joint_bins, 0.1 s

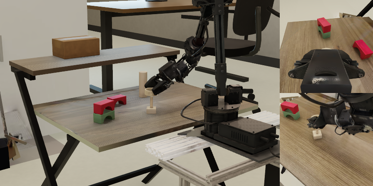R joints -25 10 42 64 75 -144, 256 34 80, 18 85 -49, 98 -20 2, 40. Camera -773 865 429, 77 -58 -27, -60 -80 0

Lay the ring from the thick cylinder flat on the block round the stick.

128 133 128 130 125 122 133
